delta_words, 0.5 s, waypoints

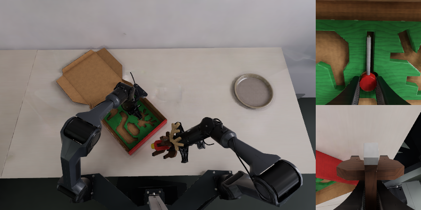R 52 842 143, -60 78 -19, 11 -15 -98, 10. L -131 929 339, -1 100 -1, 68 0 -74, 19. Camera 956, 0 93 37, 100 0 0

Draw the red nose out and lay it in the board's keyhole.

R right 0 tipaway 0 close 10 L right 1 down 1 tipaway 0 open 15
